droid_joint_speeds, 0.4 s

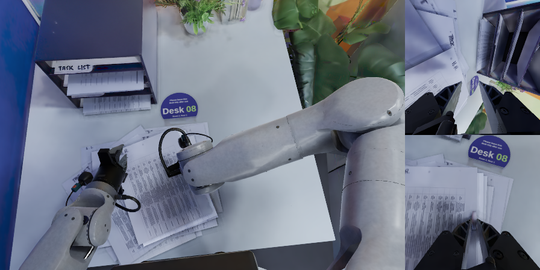R joints -13 -65 -29 -112 131 1 -61, 323 1 48, 33 10 -94, 30 -95 0, 8. L joints 124 -50 -77 -125 -127 -20 21, 356 173 94, 80 -20 -57, 59 4 81, 34. Camera 95 -14 853, 35 -4 -93, -10 -99 0

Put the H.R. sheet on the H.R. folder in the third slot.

[0.00, 0.00, 0.00, 0.00, 0.00, 0.00, 0.00, 1.00, 0.54, -0.03, -0.05, -0.12, -0.01, 0.16, -0.55, 0.58]
